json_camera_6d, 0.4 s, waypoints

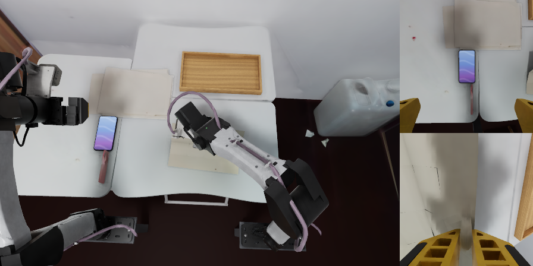R 22 -8 839, 5 -10 99, 16 -98 -11, 8. L -345 -62 614, 0 -13 99, 100 5 0, 94. Camera 879, 2 -35 -93
{"right": {"position": [0.022, -0.008, 0.839], "rotation": [-0.986, -0.163, 0.034, 0.159, -0.981, -0.109], "gripper": 0.008}, "left": {"position": [-0.345, -0.062, 0.614], "rotation": [0.047, -0.991, -0.127, 0.999, 0.047, 0.001], "gripper": 0.094}}

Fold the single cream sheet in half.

{"right": {"position": [0.021, 0.042, 0.821], "rotation": [-0.983, -0.170, 0.070, 0.145, -0.951, -0.275], "gripper": 0.003}, "left": {"position": [-0.345, -0.062, 0.614], "rotation": [0.047, -0.991, -0.127, 0.999, 0.047, 0.001], "gripper": 0.094}}
